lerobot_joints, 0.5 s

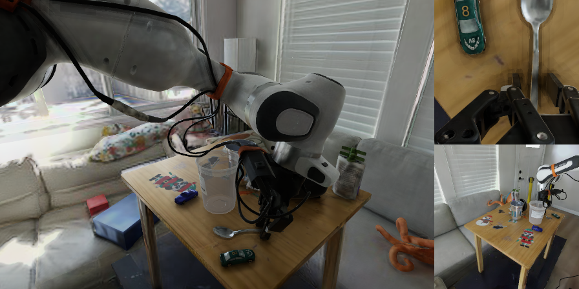R joints -18 15 -6 -102 6 102 14, 513 -202 14, -23 18 -96, 64 77 0, 36. Camera 132 -453 413, 64 67 -39, 72 -70 -2
{"j1.pos": -17.9, "j2.pos": 15.2, "j3.pos": -6.2, "j4.pos": -102.4, "j5.pos": 6.0, "j6.pos": 101.7, "j7.pos": 14.3, "grip.pos": 40}

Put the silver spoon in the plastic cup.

{"j1.pos": -17.6, "j2.pos": 14.2, "j3.pos": -6.1, "j4.pos": -103.8, "j5.pos": 5.9, "j6.pos": 103.7, "j7.pos": 14.5, "grip.pos": 40}
